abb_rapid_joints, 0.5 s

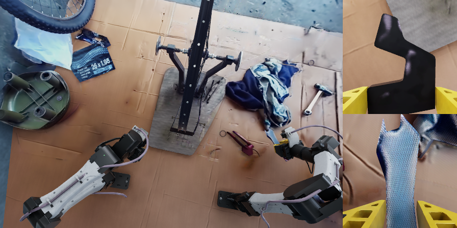R joints -42 106 66 -51 -27 -74, 288 -464 56, 30 35 -88, 56 -82 -14, 29. L joints -37 55 40 -55 -4 -9, 170 196 120, 33 -15 -93, -45 -89 -1, 62. Camera 107 27 1021, 25 4 -97, 17 -99 0
T_ROB_R: MoveAbsJ [-41.8,105.9,66.4,-51.2,-27.2,-74.2], vmax, fine, tool0;
T_ROB_R: g_MoveTo 28.7;
T_ROB_L: MoveAbsJ [-37.2,54.6,40.0,-54.9,-3.6,-9.1], vmax, fine, tool0;
T_ROB_L: g_MoveTo 62.4;

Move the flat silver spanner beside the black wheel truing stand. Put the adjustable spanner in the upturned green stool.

T_ROB_R: MoveAbsJ [-20.0,83.5,47.4,-44.7,-29.6,-69.1], vmax, fine, tool0;
T_ROB_R: g_MoveTo 0.0;
T_ROB_L: MoveAbsJ [2.5,60.7,48.5,-53.8,-7.7,-16.7], vmax, fine, tool0;
T_ROB_L: g_MoveTo 21.8;
